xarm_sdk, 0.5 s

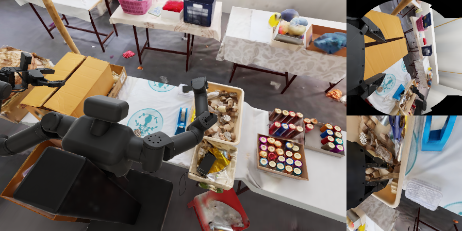R 673 -328 94, 35 -19 -92, 90 35 27, 40. L 267 429 430, 75 -32 -58, -41 -91 -2, 108. Camera -215 -385 1190, 50 17 -85, 33 -95 0
right.set_servo_cartesian([672.8, -328.3, 93.5, 163.4, 17.2, 106.2])
right.set_gripper_position(314)
left.set_servo_cartesian([267.4, 429.4, 430.0, -178.3, -54.3, -25.3])
left.set_gripper_position(850)

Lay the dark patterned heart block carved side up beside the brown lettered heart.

right.set_servo_cartesian([676.3, -329.5, 84.1, 163.3, 17.3, 106.2])
right.set_gripper_position(309)
